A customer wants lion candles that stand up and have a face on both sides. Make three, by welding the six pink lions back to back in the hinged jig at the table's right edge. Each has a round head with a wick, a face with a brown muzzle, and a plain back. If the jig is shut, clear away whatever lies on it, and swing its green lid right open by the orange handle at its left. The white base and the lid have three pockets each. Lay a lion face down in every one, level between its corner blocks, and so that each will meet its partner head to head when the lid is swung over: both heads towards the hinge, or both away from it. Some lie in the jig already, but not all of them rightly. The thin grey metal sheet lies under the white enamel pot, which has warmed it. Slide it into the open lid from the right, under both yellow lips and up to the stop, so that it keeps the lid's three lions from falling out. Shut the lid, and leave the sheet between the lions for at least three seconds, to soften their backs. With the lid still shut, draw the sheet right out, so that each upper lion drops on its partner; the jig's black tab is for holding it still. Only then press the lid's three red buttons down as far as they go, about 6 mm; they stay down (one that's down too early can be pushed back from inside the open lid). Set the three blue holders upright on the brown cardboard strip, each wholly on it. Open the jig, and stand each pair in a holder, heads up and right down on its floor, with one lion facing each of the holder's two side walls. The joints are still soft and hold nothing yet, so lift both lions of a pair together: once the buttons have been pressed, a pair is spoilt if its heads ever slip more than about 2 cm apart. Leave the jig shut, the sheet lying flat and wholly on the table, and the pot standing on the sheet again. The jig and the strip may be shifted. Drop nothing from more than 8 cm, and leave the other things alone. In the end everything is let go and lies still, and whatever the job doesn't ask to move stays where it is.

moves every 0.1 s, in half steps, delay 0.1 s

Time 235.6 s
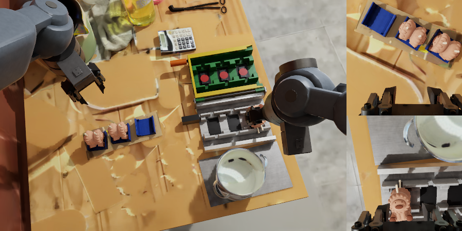C569 R539701323496597524401500484047e608582262 L435695336500600501422501437047e413564269

R509500496
R501500494
hold
hold
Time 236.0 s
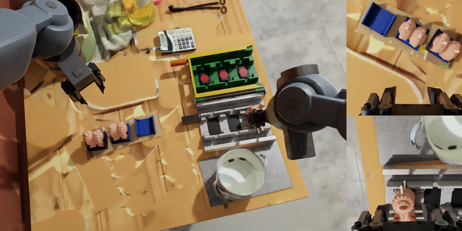C569 R540701323496597525401501483047e609583262 L435695336500600501422501437047e413564269

hold
R499520506
R498538511
R499546510
R499542510
R499540510
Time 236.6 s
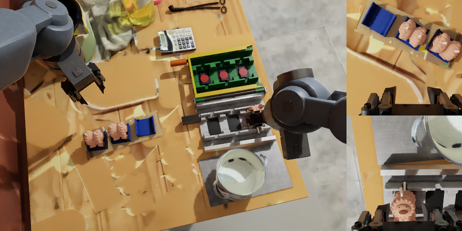C569 R540708325496597526401501483047e607586265 L435695336500600501422501437047e413564269

R498540508
R498536508
R498534508
R499520506
